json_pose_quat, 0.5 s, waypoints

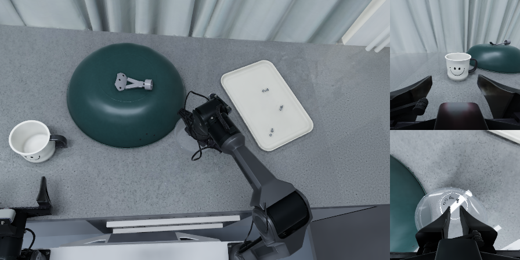R 329 -151 47, 17 -5 -98, -68 -72 -8, 19. L 184 300 69, 99 3 -12, 3 -100 -2, 100. Camera -4 4 847, 40 -17 -90, -4 -99 16
{"right": {"position": [0.329, -0.151, 0.047], "rotation": [0.008, -0.924, 0.371, -0.089], "gripper": 0.019}, "left": {"position": [0.184, 0.300, 0.069], "rotation": [0.017, -0.747, -0.006, -0.665], "gripper": 0.100}}

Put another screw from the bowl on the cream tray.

{"right": {"position": [0.328, -0.156, 0.028], "rotation": [-0.018, -0.927, 0.366, -0.074]}}
